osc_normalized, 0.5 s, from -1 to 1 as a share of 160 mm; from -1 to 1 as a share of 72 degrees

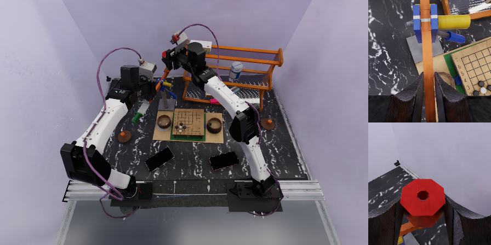R 555 114 334, 69 72 3, 72 -69 0, 50. L 417 184 242, 76 -34 -55, -41 -91 1, 13. Camera -117 18 845, 51 3 -86, 0 -100 -4

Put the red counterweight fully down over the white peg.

[0.054, 0.036, -0.042, 0.008, -0.016, 0.000, 0.83, 0.000, 0.000, 0.000, 0.000, 0.000, 0.000, 1.00]
